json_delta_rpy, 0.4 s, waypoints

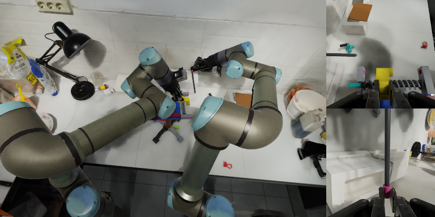R 714 -177 273, 23 71 -66, -12 70 71, 12. L 478 -106 304, 8 -48 -88, -99 -10 -3, 17. Camera -96 -38 1053, 56 2 -83, 6 -100 2

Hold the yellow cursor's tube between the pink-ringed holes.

{"right": {"position": {"x": -5.0, "y": 49.8, "z": 16.0}, "rotation": {"roll": 5.0, "pitch": 2.5, "yaw": 1.1}, "grip": 0.00}, "left": {"rotation": {"roll": -0.4, "pitch": 0.1, "yaw": 0.1}, "grip": 0.00}}
